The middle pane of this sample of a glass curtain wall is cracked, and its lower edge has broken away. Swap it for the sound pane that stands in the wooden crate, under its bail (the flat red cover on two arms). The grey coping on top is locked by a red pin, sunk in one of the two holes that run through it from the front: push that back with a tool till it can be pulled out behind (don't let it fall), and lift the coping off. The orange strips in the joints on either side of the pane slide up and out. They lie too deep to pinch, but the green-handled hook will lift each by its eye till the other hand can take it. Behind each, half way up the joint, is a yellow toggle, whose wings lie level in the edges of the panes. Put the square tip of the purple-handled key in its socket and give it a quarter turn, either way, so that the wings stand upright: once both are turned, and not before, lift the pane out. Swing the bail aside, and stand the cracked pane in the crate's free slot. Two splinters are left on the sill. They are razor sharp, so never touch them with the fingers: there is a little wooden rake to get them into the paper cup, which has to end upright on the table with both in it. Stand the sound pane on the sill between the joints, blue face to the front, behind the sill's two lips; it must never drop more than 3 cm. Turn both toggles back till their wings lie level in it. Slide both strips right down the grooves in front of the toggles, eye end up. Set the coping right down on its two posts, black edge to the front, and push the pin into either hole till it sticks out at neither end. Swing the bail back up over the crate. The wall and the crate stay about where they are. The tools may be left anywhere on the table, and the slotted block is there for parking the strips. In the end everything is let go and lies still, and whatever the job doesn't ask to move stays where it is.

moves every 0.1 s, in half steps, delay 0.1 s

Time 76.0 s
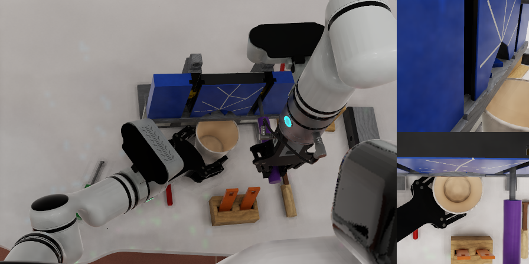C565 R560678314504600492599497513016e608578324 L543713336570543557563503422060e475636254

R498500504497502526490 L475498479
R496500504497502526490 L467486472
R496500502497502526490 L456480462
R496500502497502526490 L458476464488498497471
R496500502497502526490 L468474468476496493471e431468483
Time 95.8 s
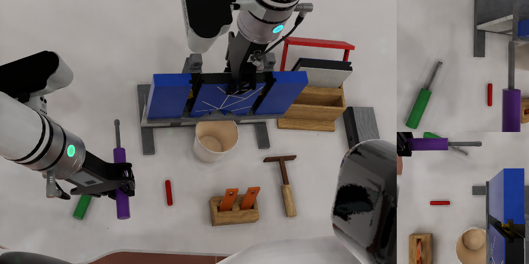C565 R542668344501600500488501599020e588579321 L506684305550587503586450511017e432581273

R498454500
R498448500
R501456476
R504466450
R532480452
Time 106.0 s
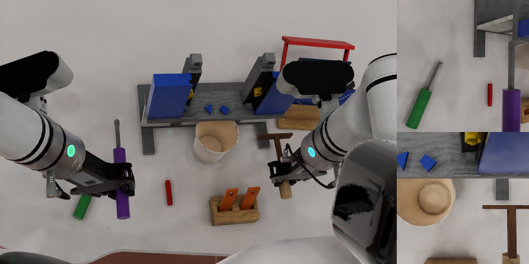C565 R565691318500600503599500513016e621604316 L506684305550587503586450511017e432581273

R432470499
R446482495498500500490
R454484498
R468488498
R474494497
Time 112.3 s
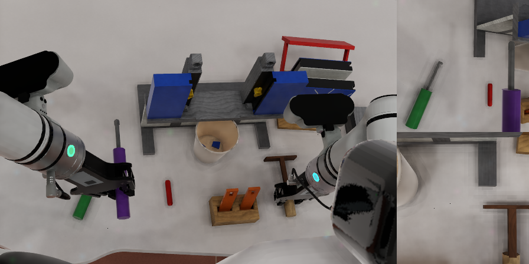C565 R578712314500600502599500513026e631612309 L506684305550587503586450511017e432581273

R507442518502514500500
R516452531500530500500
R520464539500538500500
R520472539500538500500
R520474539500538498500
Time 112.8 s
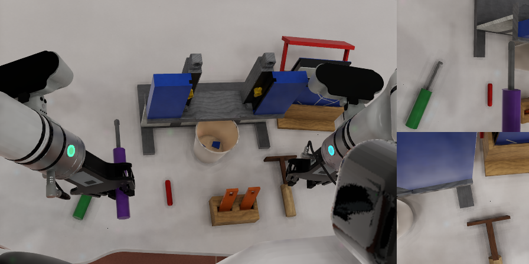C565 R581701321499600502599501488026e634607311 L506684305550587503586450511017e432581273

R518474541500540498500
R516474541500540500500
R518474539500538500500
R520474539498538500500
R518474539498540500500
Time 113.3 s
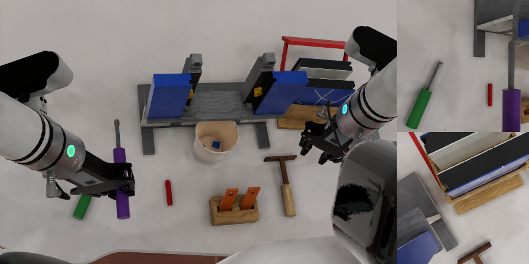C565 R585694331499600501588501453026e635603312 L506684305550587503586450511017e432581273

R518474539500540500500
R516474539500538500500
R516474539500538500500
R516474539500540500500
R516476539500540500500
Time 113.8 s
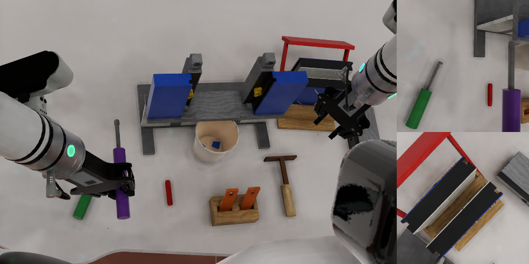C565 R589687341499600501565501424026e635600313 L506684305550587503586450511017e432581273

R516476541500538500500
R512478543498538500500
R508482548498540500500
R501490554500540500500
R497496556500536500500
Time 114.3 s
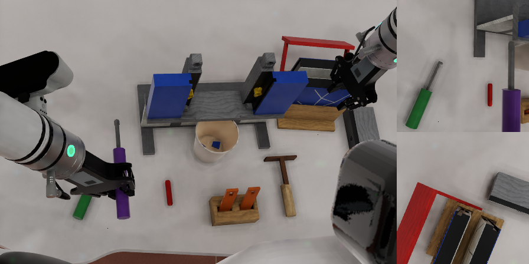C565 R592682353500600500534500406026e632597316 L506684305550587503586450511017e432581273

R494498536500520502500
R491500530500516502500
R493502530500520500500
R492500532500518500500
R493500526500514500500
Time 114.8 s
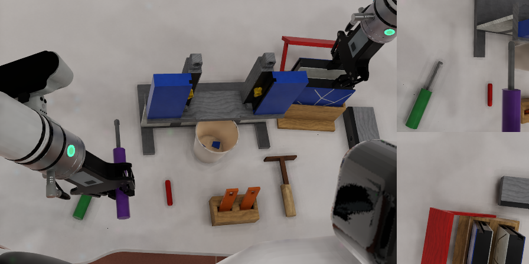C565 R591682362499600500515500401026e625596319 L506684305550587503586450511017e432581273

R495500520500510502500
R495502516500508502500
R497502514500508500500
R495500514500508500500
R495500514500508500500
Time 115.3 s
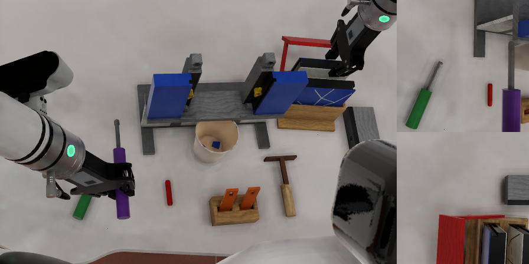C565 R591682366499600500506500400026e620595320 L506684305550587503586450511017e432581273

R495502516500508500500
R495502510
R494500504
hold
hold
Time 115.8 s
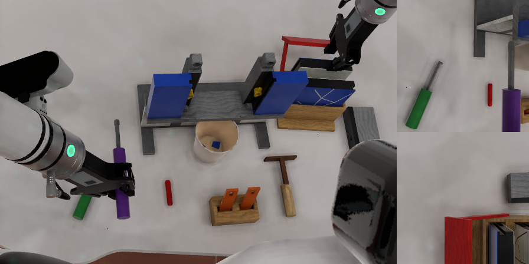C565 R591683368499600500502500400026e617594321 L506684305550587503586450511017e432581273

hold
R498512500
R500522500
R502530498
R506534500
R504532500
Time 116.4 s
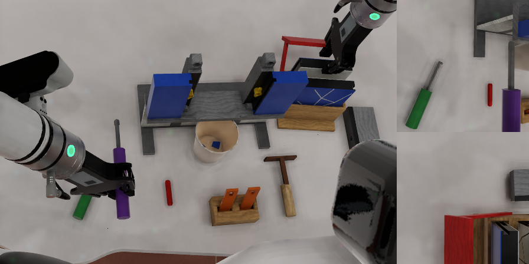C565 R590687368498600500503500400026e616596321 L506684305550587503586450511017e432581273

R502530498
R502518498500500498474
R504508498500500498474
R504504500502500500481
R504504500502500500481
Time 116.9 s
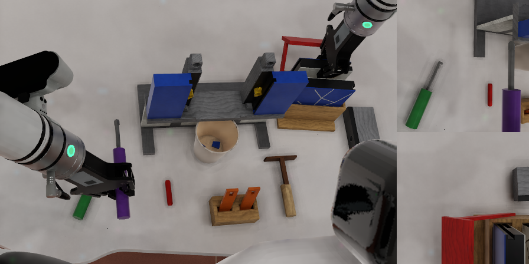C565 R590691368499600500503500400020e615597321 L506684305550587503586450511017e432581273

R504484500500500500481
R504466500
R504440502
R504424504
R504418504
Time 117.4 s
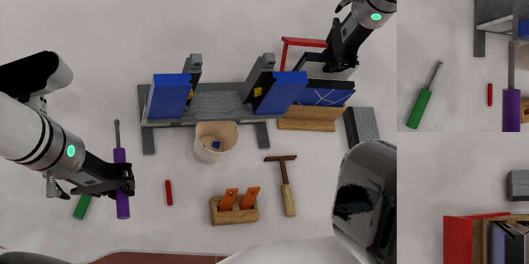C565 R590681367498600500503500400020e617593321 L506684305550587503586450511017e432581273

R504420504
R502420504
R502418504
R504432500502486498490
R506448496502474498490
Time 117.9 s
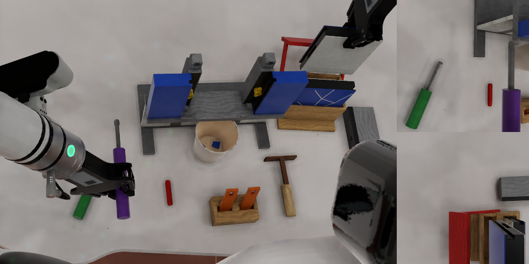C565 R590662367499600500507500400020e620584322 L506684305550587503586450511017e432581273

R505468490500468500490
R505478488502464500490
R507484486502462500490
R507484486500462500490
R507484486500464500490
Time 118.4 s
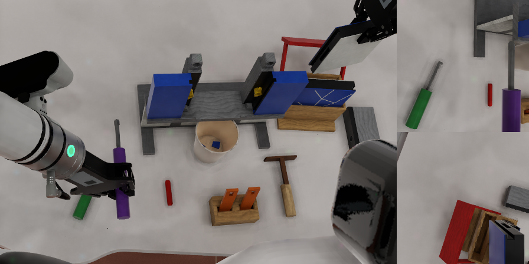C565 R591656364499600500540501409020e624581322 L506684305550587503586450511017e432581273

R505484486500462500490
R507484486500462500490
R507484486500464500490
R505486482502464500490
R503488480502462498490
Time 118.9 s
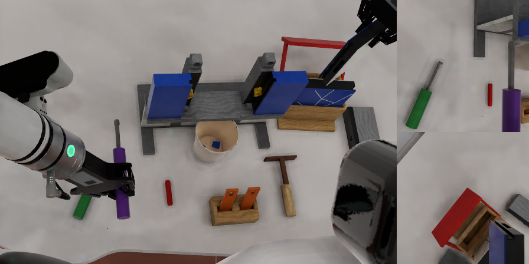C565 R591653360499600500570501428020e628579321 L506684305550587503586450511017e432581273

R501490474500462498490
R499492470500462500490
R496494466500462500490
R496496466500462500490
R496496466500462500490
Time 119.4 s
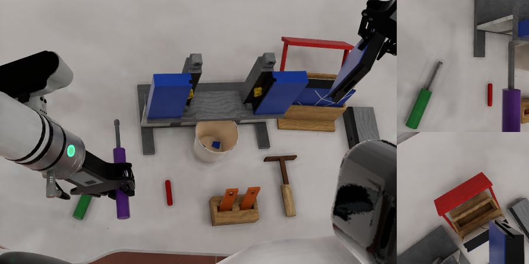C565 R590651352499600500591501458020e632579319 L506684305550587503586450511017e432581273

R496496464500464500490
R494496464500462500490
R494496464500462498490
R494496464502462498490
R494496464502460500490
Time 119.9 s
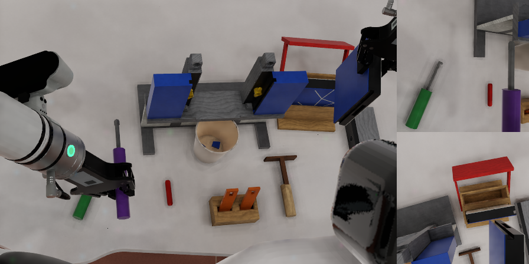C565 R587650343500600500600500493020e634579318 L506684305550587503586450511017e432581273

R494498466500462500490
R494498466500462500490
R487496471500462500490
R483498473500462500490
R473498479500462500490
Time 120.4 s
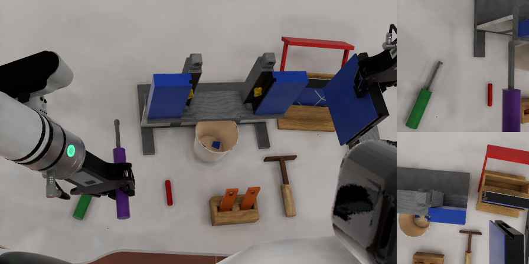C565 R584649335499600500596501528020e634579318 L506684305550587503586450511017e432581273

R467498482500460500490
R463498486500460500490
R461498486500462498490
R459500490500462498490
R460500492500460500490
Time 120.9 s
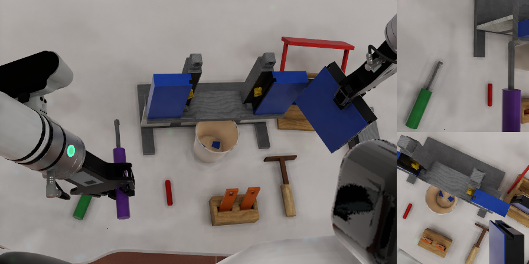C565 R575649331500600499579500561020e627579321 L506684305550587503586450511017e432581273

R460500494500462500490
R460500496502462500490
R460500496502462500490
R460500496500462500490
R458498500500462500490
